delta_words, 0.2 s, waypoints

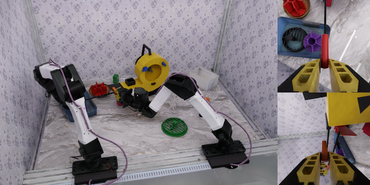R -127 813 1133, -74 -3 67, -9 99 -5, 14. L -362 802 1022, 39 88 27, 61 -2 -79, 18. Camera 941, 0 58 81, 100 0 0

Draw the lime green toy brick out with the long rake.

R right 1 up 2 away 2 tipaway 0 close 14 L right 9 up 1 away 4 tipaway 1 ccw 1 tipright 1 close 18
